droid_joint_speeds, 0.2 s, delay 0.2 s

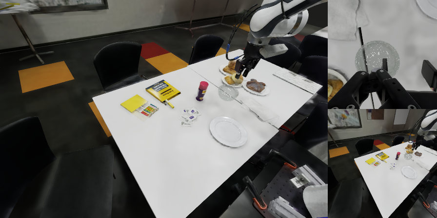R joints -9 16 -13 -118 4 132 -16, 533 -210 209, -5 2 -100, 16 99 1, 54. Camera 248 525 611, 54 -45 -72, -58 -81 7

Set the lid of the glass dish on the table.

[-0.04, 0.17, 0.00, 0.14, 0.01, 0.06, -0.02, 0.43]
